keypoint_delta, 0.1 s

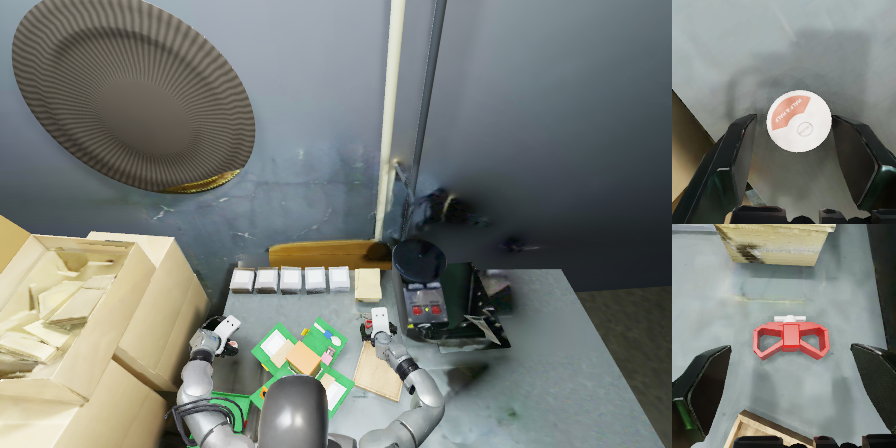R 148 1025 448, -3 70 72, 100 -1 4, 81. L -340 1050 379, 19 96 23, 82 -2 -57, 49. Camera 1071, 1 75 66, 100 -1 0

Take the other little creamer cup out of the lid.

R500500500495500500504500500 L498495504504499503496497507
